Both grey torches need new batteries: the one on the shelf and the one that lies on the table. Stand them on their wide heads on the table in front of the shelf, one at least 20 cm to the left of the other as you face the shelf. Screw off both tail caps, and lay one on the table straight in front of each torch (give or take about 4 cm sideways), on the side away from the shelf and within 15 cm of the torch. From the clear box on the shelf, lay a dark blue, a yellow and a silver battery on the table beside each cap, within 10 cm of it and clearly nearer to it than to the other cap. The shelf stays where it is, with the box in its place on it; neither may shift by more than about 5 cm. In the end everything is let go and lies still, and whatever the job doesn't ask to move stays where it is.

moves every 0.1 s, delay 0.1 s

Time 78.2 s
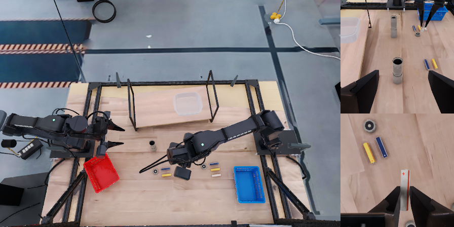C564 R505727302474596507525499597009 L448704323588546504503502400053

R464540458501477502492
R470538465501481501492
R477536472500484501492
R487528486500492501492
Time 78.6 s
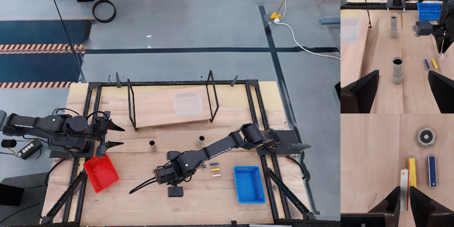C564 R493744286472596500495499600009 L448704323588546504503502400053

R494523494500497500492
R499514498
R499508500
hold
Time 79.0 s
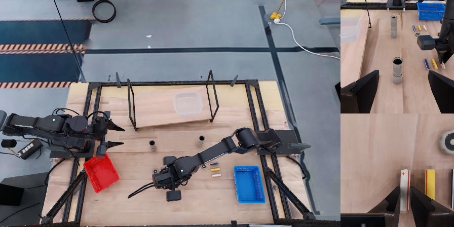C564 R491752284472596498490499600009 L448704323588546504503502400053

hold
hold
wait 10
R500500499500500501514
R501500500500500500511
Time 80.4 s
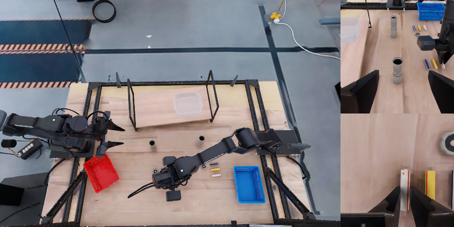C564 R491752284471596498490499600010 L448704323588546504503502400053

R504494501500500501508
R506487502
R519478510500500505531
R529470516499501510531
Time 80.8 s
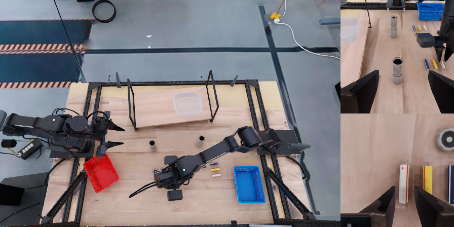C564 R493749285470595498490499600024 L448704323588546504503502400053

R541466523499501515520
R549465529499502518500
R553465532499502519500
R552464531498502520500
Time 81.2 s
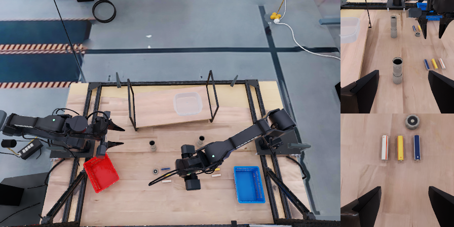C564 R510735294451587497492499600050 L448704323588546504503502400053

R553464532499502520500
R554465533499503520500
R554464532499503519500
R554464532499503519500
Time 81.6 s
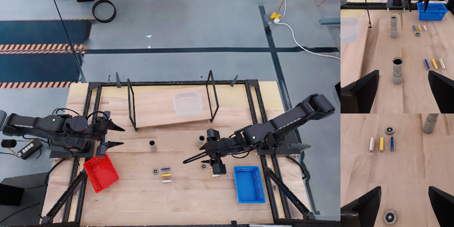C564 R531719308429570497496500600050 L448704323588546504503502400053

R552466530499504518500
R550468529500504517500
R536477521500503513500
R524486514500502508500
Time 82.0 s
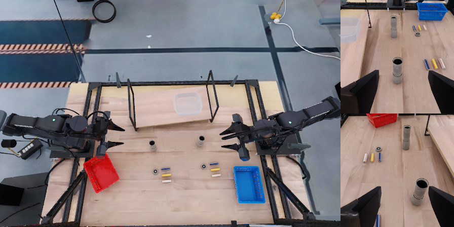C564 R553703321412547500501501600050 L448704323588546504503502400053

R511493506500500504500
R504498502
hold
hold
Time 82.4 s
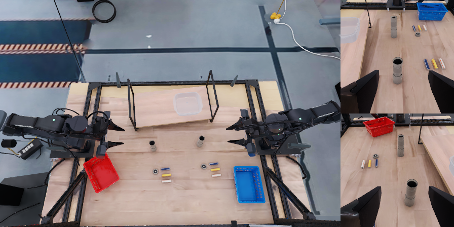C564 R555702323410545501501501600050 L448704323588546504503502400053

hold
hold
hold
hold
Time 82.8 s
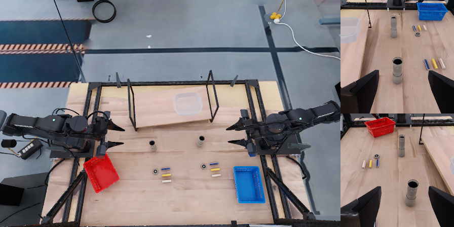C564 R555702322410544500501501600050 L448704323588546504503502400053

hold
hold
hold
hold
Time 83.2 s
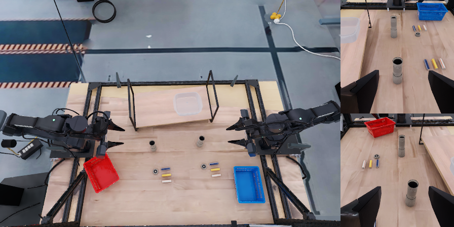C564 R555702322410544500501501600050 L448704323588546504503502400053

hold
hold
hold
hold
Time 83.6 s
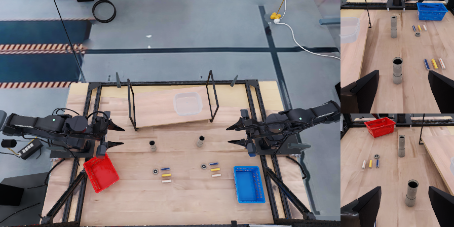C564 R555702322410544500501501600050 L448704323588546504503502400053

done
